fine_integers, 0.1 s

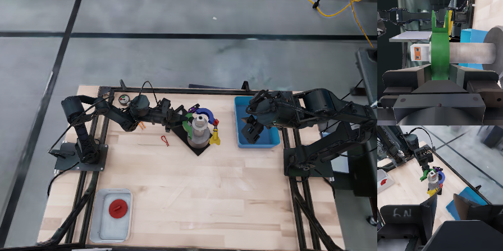R 53 -164 360, 42 48 -77, 77 -63 2, 32. L 121 45 175, -12 -99 0, -2 0 -100, 24. Camera -297 23 1031, 42 1 -91, 3 -100 1
5338,-16418,35950,-24559,-11728,-8984,3167,12085,4508,17523,-1050,-21522,21488,2383

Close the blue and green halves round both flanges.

5338,-16417,35950,-24563,-11734,-8974,3170,12091,4131,17230,-1059,-21514,21480,8
